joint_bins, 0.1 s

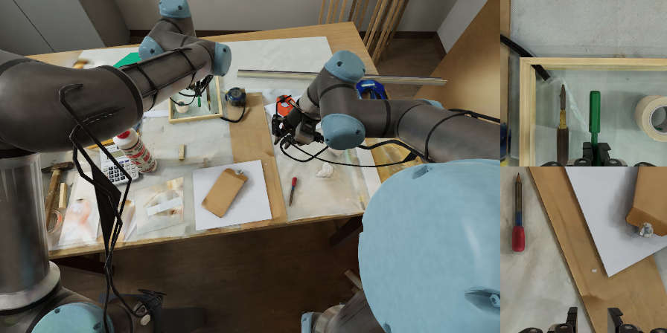R joints 90 -76 116 -131 -70 13, 502 -81 90, 1 34 -94, 21 92 33, 30. L joints 72 -48 76 -118 -90 -28, 734 210 46, 0 0 -100, -19 98 0, 8. Camera 65 -13 766, 46 3 -89, 4 -100 -2

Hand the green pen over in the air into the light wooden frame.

132 126 134 124 117 131 87 128 128 128 128 128 128 1
